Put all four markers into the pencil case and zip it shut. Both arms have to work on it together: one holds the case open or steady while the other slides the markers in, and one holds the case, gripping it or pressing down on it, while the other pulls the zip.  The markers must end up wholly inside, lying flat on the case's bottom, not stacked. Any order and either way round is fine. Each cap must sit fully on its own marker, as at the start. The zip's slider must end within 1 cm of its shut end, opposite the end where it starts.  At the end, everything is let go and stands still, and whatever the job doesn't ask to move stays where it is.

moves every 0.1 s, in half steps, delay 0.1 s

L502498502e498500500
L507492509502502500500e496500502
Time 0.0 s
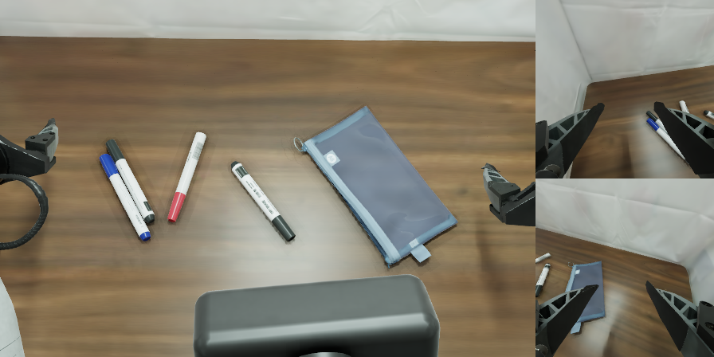C566 R577702346475560576594497533082e574687223 L420703359512560579599501483083e446695243

L516482519506504501500e492498503
L524474528510504501500e488498505
L533468535512506501500e483496507
L541464538512508501500e479496508
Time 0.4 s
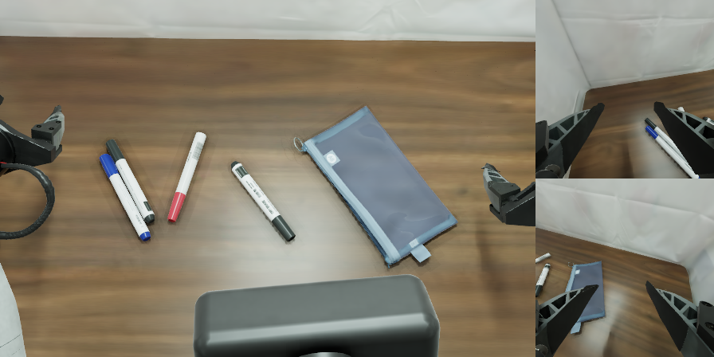C566 R577702346475560576594497533082e574687223 L424699363514556582598502482083e444695243

L549460540514508501500e475494512
L555458541514508499500e473494512
L563460540512508497500e469492513
L567462536510508497500e465490515
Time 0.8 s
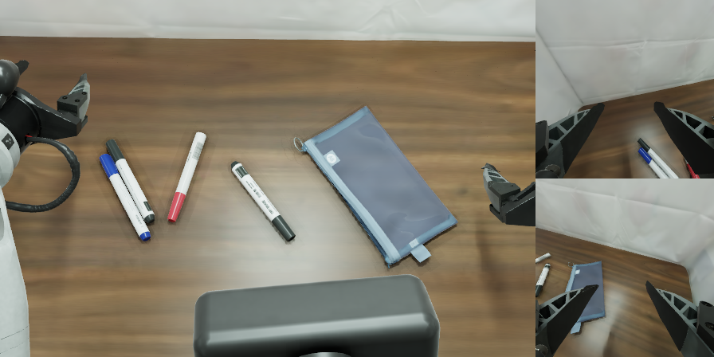C566 R577702346475560576594497533082e574687223 L433691371518548586597503478083e439693245

L572470530506510497500e465488515
L574478524504510496500e465486515
L573490516501508494500e463486513
L574506508497506494500e463484511
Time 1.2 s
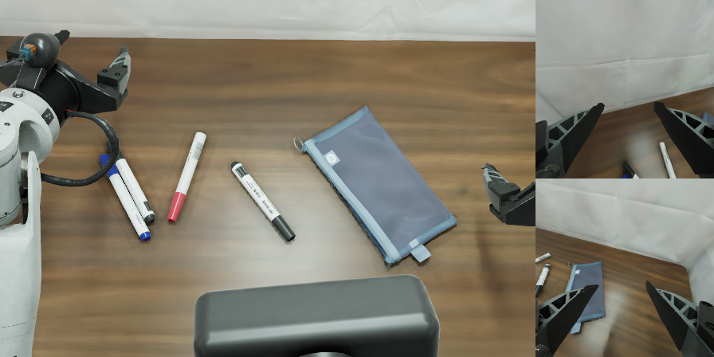C566 R577702346475560576594497533082e574687223 L448685377524543587596500473083e432691248

L570518502492504495500e461482513
L567530492488506497500e461480513
L562540483484506499500e463480513
L552552474480502500500e465478513
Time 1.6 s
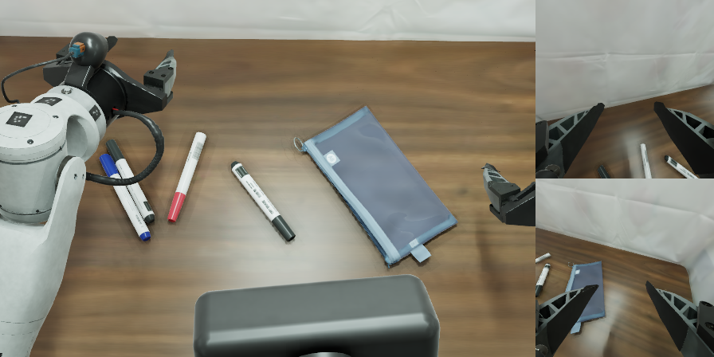C566 R577702346475560576594497533082e574687223 L461690377528548583595494471083e424688250

L545564466476502504500e465478511
L536572457473502508500e465476511
L526576452473502508500e467476509
L517578445473500510500e469478505
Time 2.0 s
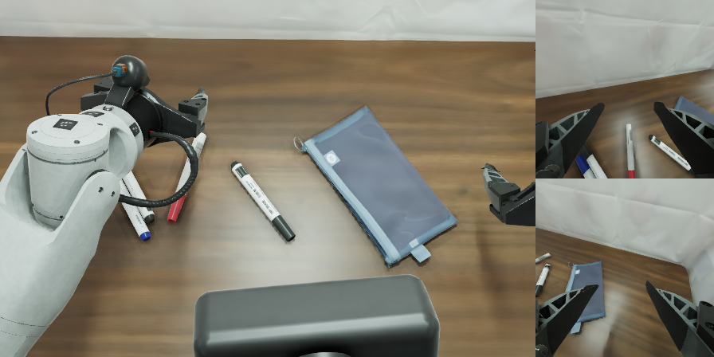C566 R577702346475560576594497533082e574687223 L469704369527563573596491472083e417683252

L505580440471500514500e471478506
L499576436473500514500e473478506
L491568437475500514500e476478504
L489562439475500514500e478480504
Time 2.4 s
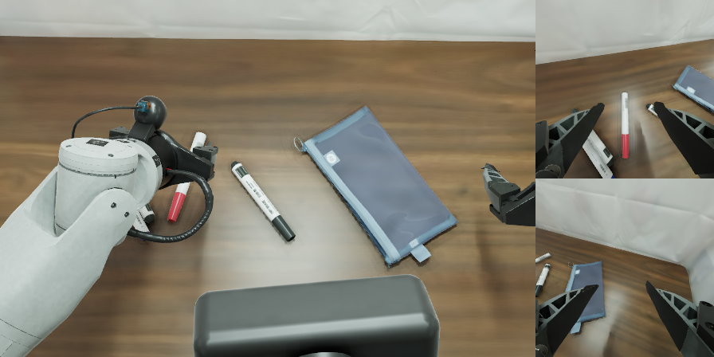C566 R577702346475560576594497533082e574687223 L470720357520578559597494475083e412679253

L487552445479500512500e482484504
L484544450481500512500e484486501
L484536456485500511500e488488501
L491524469489502507500e490492501
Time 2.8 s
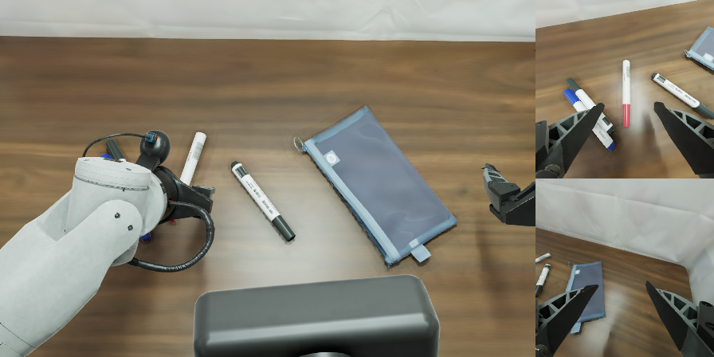C566 R577702346475560576594497533082e574687223 L467731346513588546597499476083e409676254

L494514481494502503500e494494501
L499504494e498498502
hold
hold
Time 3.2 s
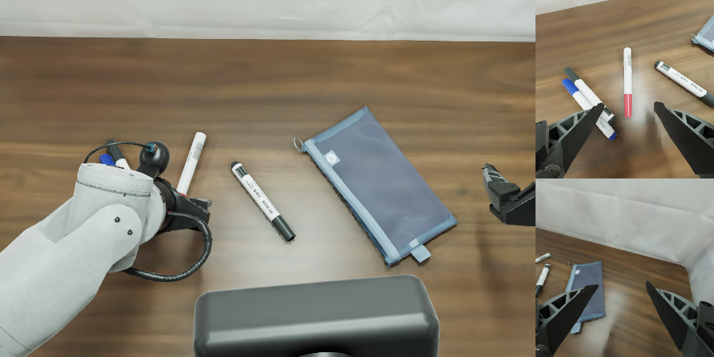C566 R577702346475560576594497533082e575687223 L465733343511590543597500476083e407675254

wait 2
R482522502496480498460 L502506498500500500460
R464544503494460496460 L500510498500500500460
R451568504491442493460 L500516498500500500460e483480515
R441580505487430493460 L498520498500500500476e478474520
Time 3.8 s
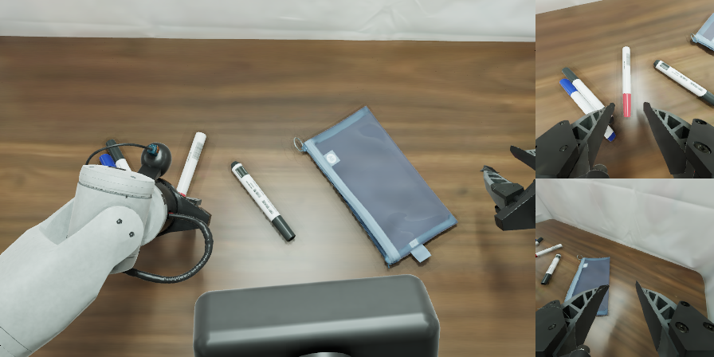C566 R571708347462562569586496551043e583685226 L466734342511590543597500475044e407674254

R439586507487426493463 L492518501500502502488
R439586507487428493480 L494518501
R453576506489446493500 L496518500
R469564507492462495500 L498520498e489482517
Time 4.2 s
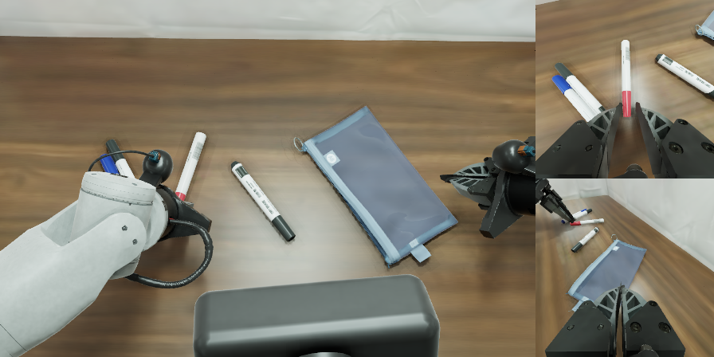C566 R558725347438569536549499587000e599681243 L466738342511590543597500474026e404671256

R484546503496480500500 L498520498e486478519
R498530504e509492515 L494516501
R502514502e512490501 L496512504
R502506500 L498510500
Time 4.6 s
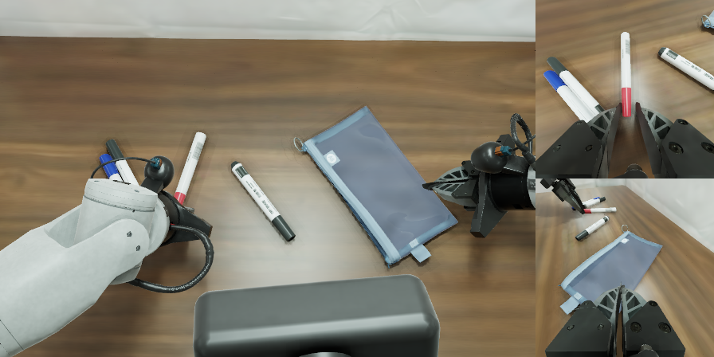C566 R555733348434570527538501593000e601680251 L466742341511590542597500474026e403669258

L500506502e495492510
Le495492510
hold
hold
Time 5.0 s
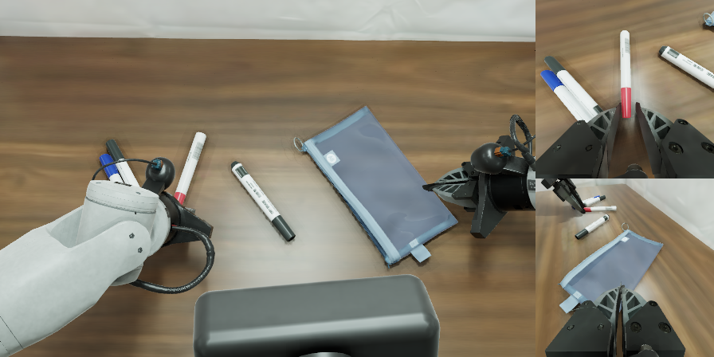C566 R556734348434571526538501593000e602680252 L466742342511590543597500474026e402668259

hold
R500506500 L498502500500502500474
R500512500500502500500 L498500500500500500474
R500514500 L500500498500500500486
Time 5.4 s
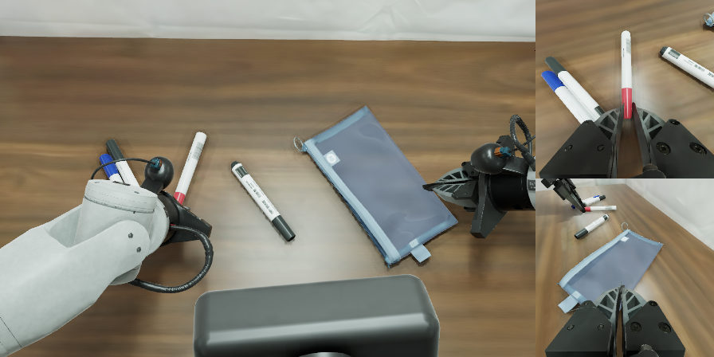C566 R556734348434571527538500593000e602680252 L466742342512590543597500474015e402668259

R500516500 L500500498500500502486
R500512500 L502482498500502500486e491484511
R500508500 L502464498e485476513
R500504500 L521456490500500496490
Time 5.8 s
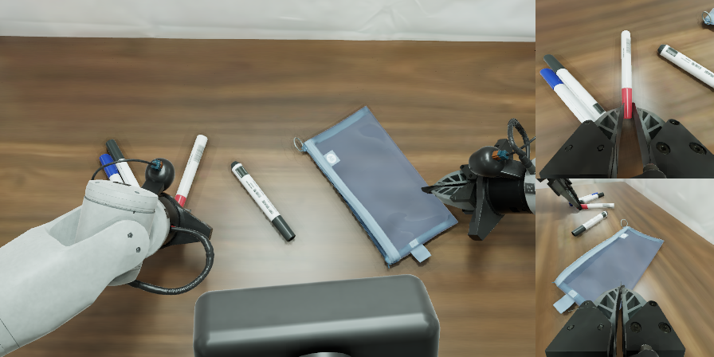C566 R556736348434571527538501592000e601680252 L466741341512590542597499474015e402667260

L548460476501498492490
L584478453499498486490
Re508494499 L608494437498498482490
Re508492499 L619504424494498477490
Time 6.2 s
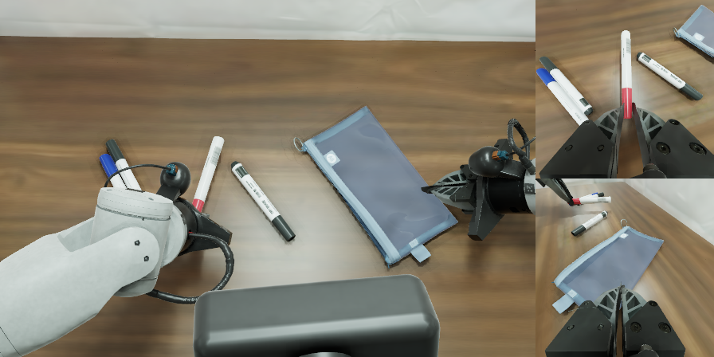C566 R556737349434570527539500592000e601680252 L476735335516589542597494476015e403668259

R502504498 L619504422494498477490
L613504425496498480490
L615502426496498480490
L608502429494498479490
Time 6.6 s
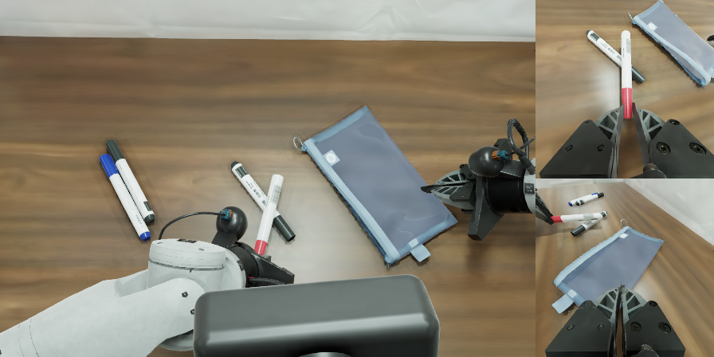C566 R556737349434570527538500592000e602680252 L499737320528588539595479479015e410677257

L604500433496498482490
L579500449497498486490
L564502459497498488490
L530500482499498494490
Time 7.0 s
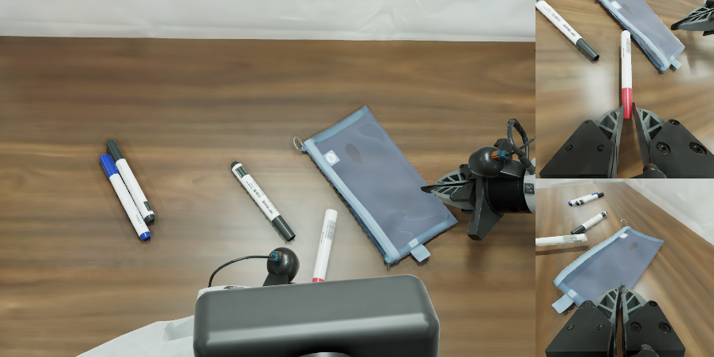C566 R556737349434570527538500592000e602679252 L517737308537585537593468481015e419684253

L513498493
hold
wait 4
L501510510496500502490
L502522518494500501490
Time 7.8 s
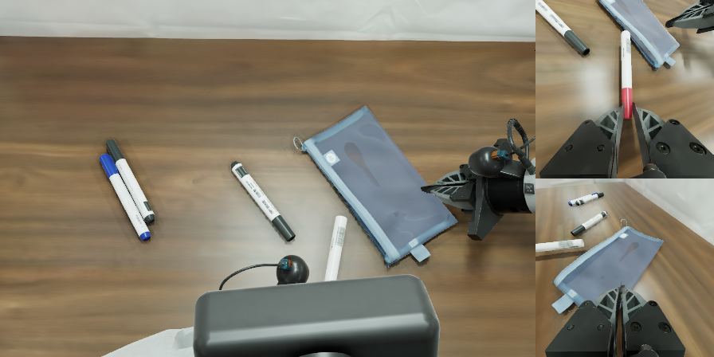C566 R556737349434570527538500592000e602679252 L520738306539585536592466482015e421686253

L507518535496496502490
L513512541496494502490
L518504548500492500490
L518500550502490500490
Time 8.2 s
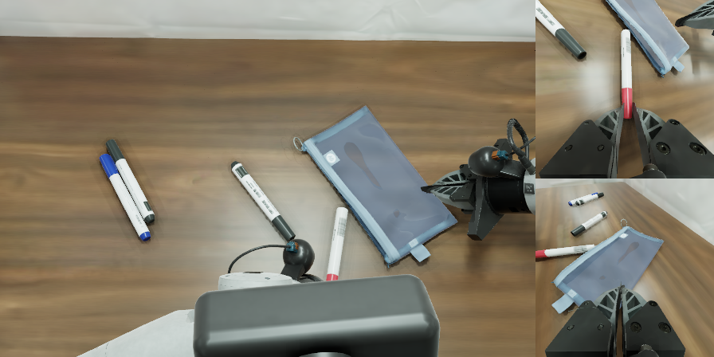C566 R556737349434570527538500592000e602679252 L522741312537586534593466486015e426688256

L520500550502488500490
L520498552502486500490
L520500552502484500490
L520500552502482500490
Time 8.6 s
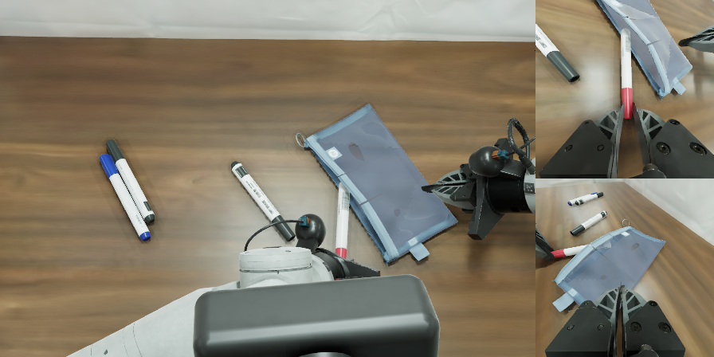C566 R556737349435570527539500592000e602679252 L526742322534586538594466493015e433690260

L518500548502484500490
L516500546502486500490
L513500537502488500490
L510500529500492502490
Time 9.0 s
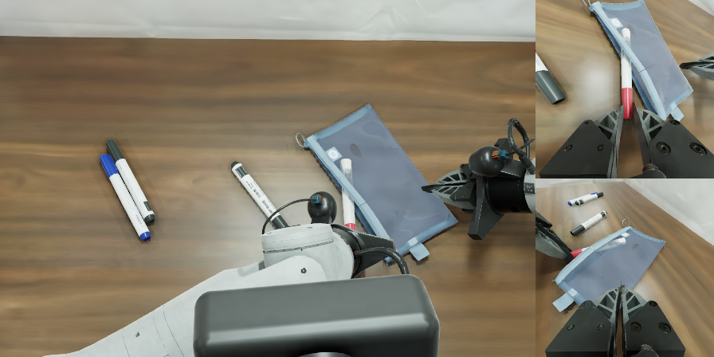C566 R556737349435570527539500592000e602679252 L530742331530586542594465503015e441691264

L503500516
L499498508
hold
hold
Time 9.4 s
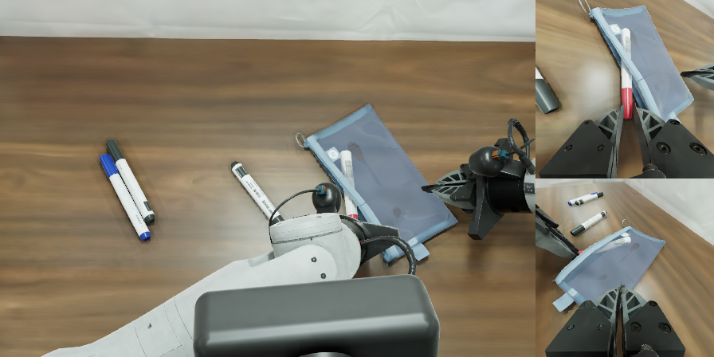C566 R556737349435570527539500592000e602679252 L530742333528586543594466506015e444692265

hold
L500500502502500500514
L500500502502500500511
L500500502500500500509
hold
L487472485
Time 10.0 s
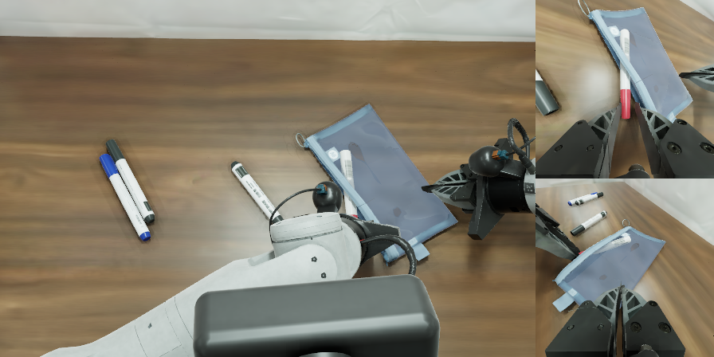C566 R556737349435570527539500592000e602679252 L531741334529586543594466505025e443692265

L478444470
L484442473
L490460479
L495480488
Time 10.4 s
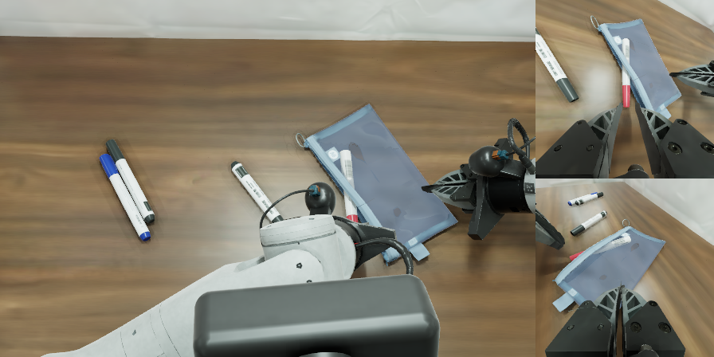C566 R556737349435570527539500592000e602679252 L527732329528586543594467506025e441691264

L498494496
hold
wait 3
L506498499e500498504
L518494498498498496500e500494522
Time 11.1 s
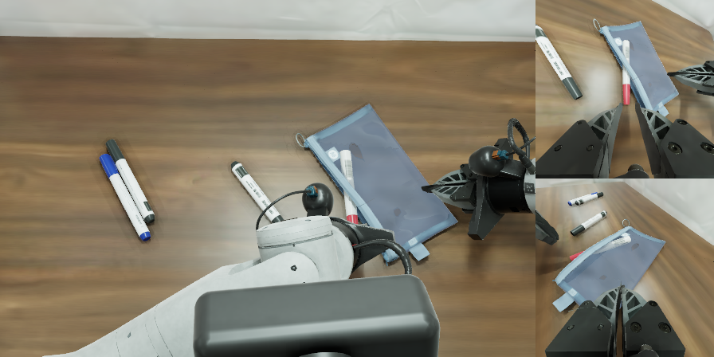C566 R556737349435570527539500592000e602679252 L527731328528586543594466506025e440691264

L533490495495498494500e500484548
L539490495492498495500e502472572
L534492497490496501500e504460591
L522498496489492507500e507446603
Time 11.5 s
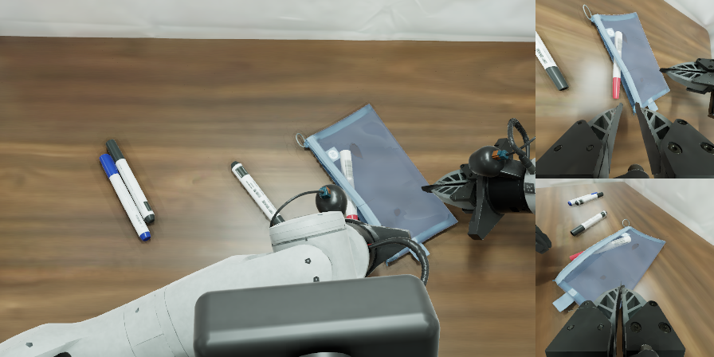C566 R556737349435570527539500592000e602679252 L533730326531587538592463511025e440687274

L502504502489488513500e505432607
L473512508488484519500e505418607
L446514521492476525500e503406601
L421512533495472532500e506402589
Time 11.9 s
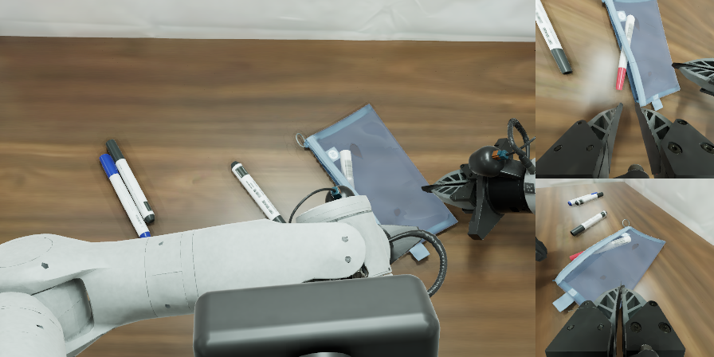C566 R556737349435570527539500592000e602679252 L531733324518594529593474526025e441674293

L406506542499468534500e508400575
L402496548503466532500e507406561
L410490546506470529500e506416547
L428486538506476521500e505434533
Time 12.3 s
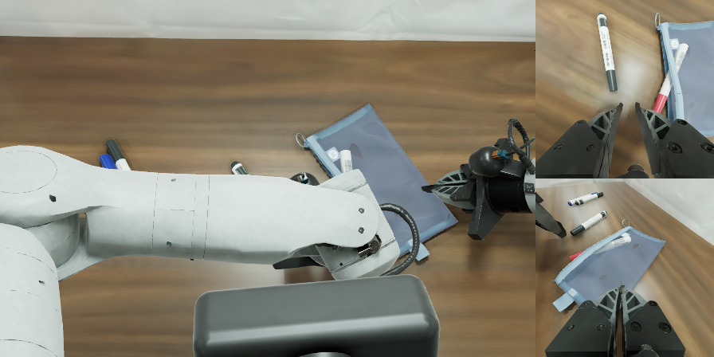C566 R556737349435570527539500592000e602679252 L513735329491596527587495549025e442657307

L456488526505484512500e502458518
L481494514503494506500e501482508
L496498506
hold
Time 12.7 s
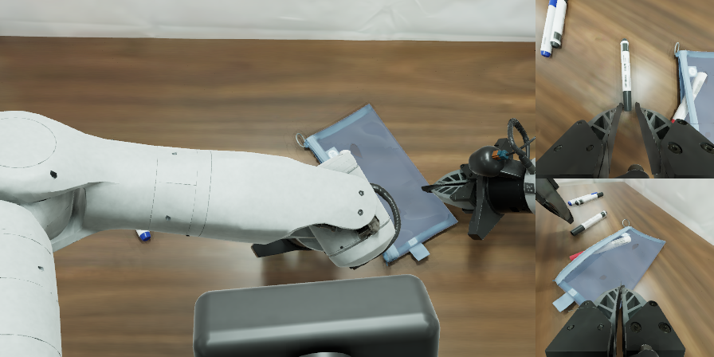C566 R556737349435570527539500592000e602679252 L505733333481594528583500556025e443649311

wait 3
L500516502
L500530502500496500500
L500540498
L502540498e518492506
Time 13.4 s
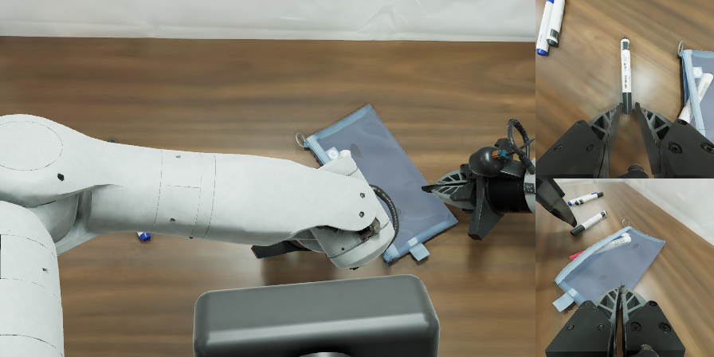C566 R556737349435570527539500592000e602679252 L505737334480594528582500558025e444650311

L500532498500498500500e519482512
L497518506
L500508502
L500504498
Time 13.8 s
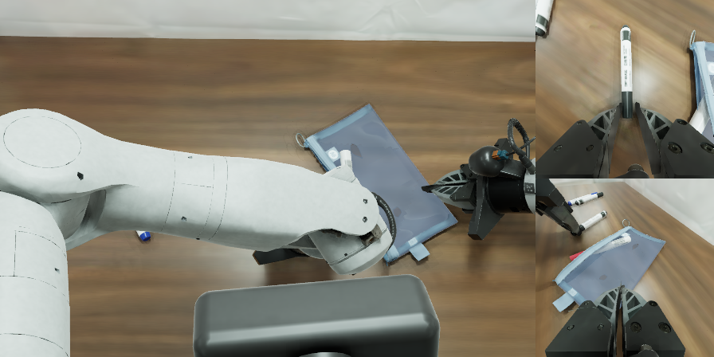C566 R556737349435570527539500592000e602679252 L505742334480594528581500559025e447649311

L502502498
L502502498
L502502496
L502502496
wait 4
L500500500500500500474
R498502498 L500500500500500500474
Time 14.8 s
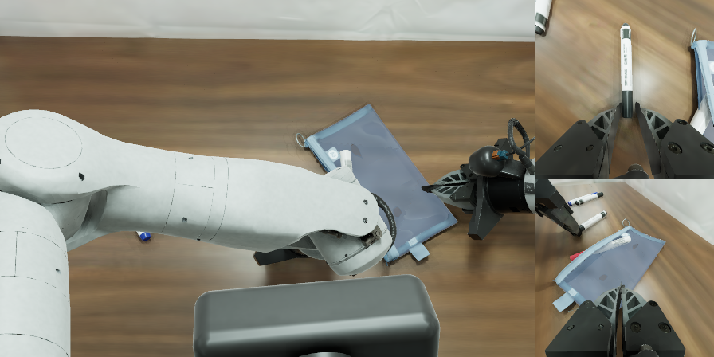C566 R556737349435570527539500592000e602679252 L505742334480594528581500559020e447649311

L500500500500500500485
L500500500500500500485e507480509
L500484500500500500485e507464513
L498466502
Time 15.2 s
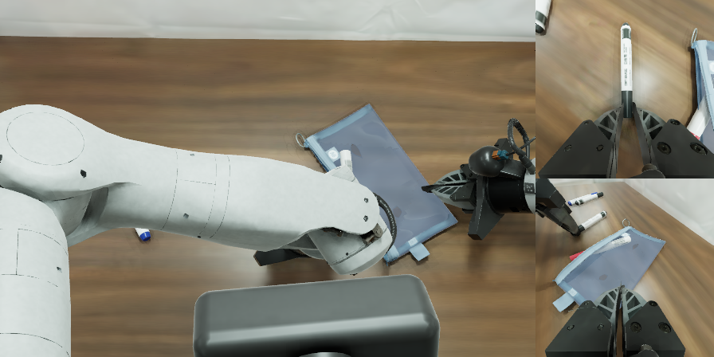C566 R556737349435570527539500592000e602679252 L505742333480594527581500559015e447647312

L513458491503512494490
L524462474505522486490
L545482448508540477490
L558498427511554471490e466496493
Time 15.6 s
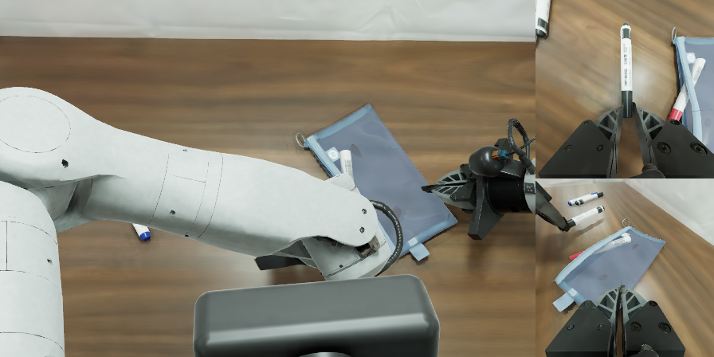C566 R556737349435570527539500592000e602679252 L510736329490594532587492548015e444643313

L556510412509556471490e471504491
L551510420508552473490
L537508439506540478490
L526508450505530484490
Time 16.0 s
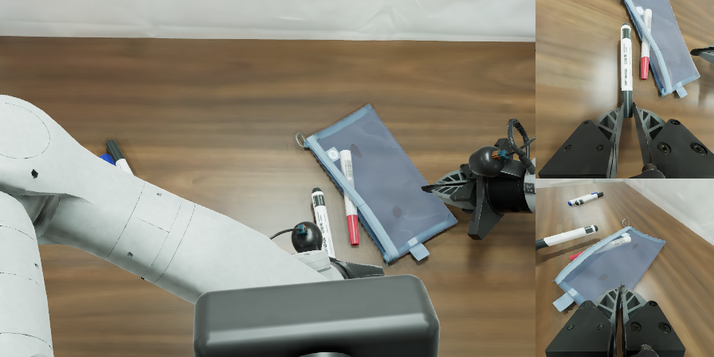C566 R556737349435570527539500592000e602679252 L523737314524590536595470512015e439643312

L512504477503514492490
L501502490
hold
hold
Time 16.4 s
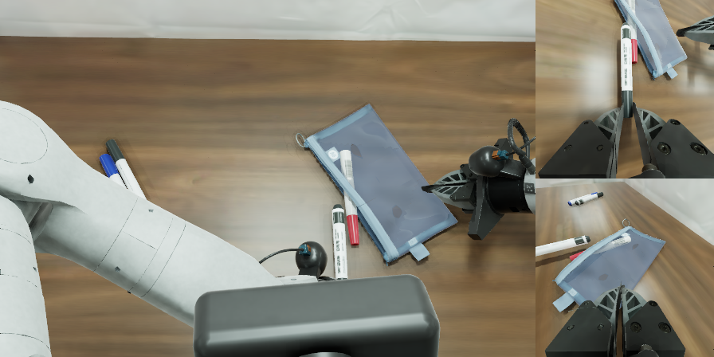C566 R556737349435570527539500592000e602679252 L525737309532588535594466502015e438645311

hold
L499510508498500502490
L501520516494500501490
L499520532494498499490
L499516540
L498508546
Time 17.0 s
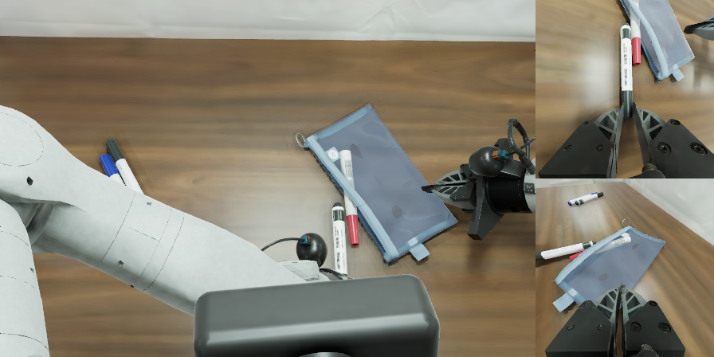C566 R556737349435570527539500592000e602679252 L525741313532590531594466503015e437645310

L498502548
L498500550
L500498552
L508498551
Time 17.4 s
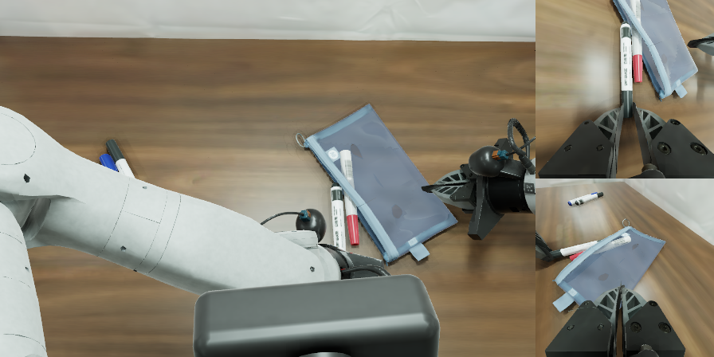C566 R556737349435570527539500592000e602679252 L526742321532590531594466503016e436645310

L514498551
L518500548
L518500544504498500490
L515498535
